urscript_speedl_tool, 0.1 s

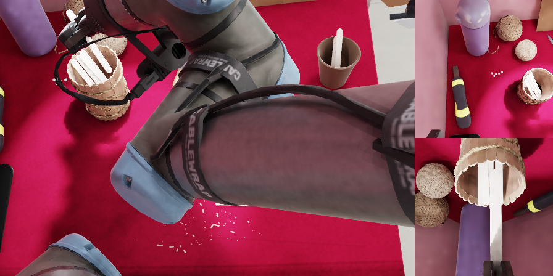R -211 483 475, -60 67 44, -59 0 -81, 8. L -349 291 388, 3 89 45, 100 -3 -2, 87. Camera 700, -7 86 51, 100 8 0

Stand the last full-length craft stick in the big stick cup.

speedl(in_tool([-0.017, -0.003, 0.006, -0.10, -0.04, -0.05]), a=5) # right
rq_move(255) # right
speedl(in_tool([0.000, 0.000, 0.000, 0.00, 0.00, 0.00]), a=5) # left
rq_move(0) # left
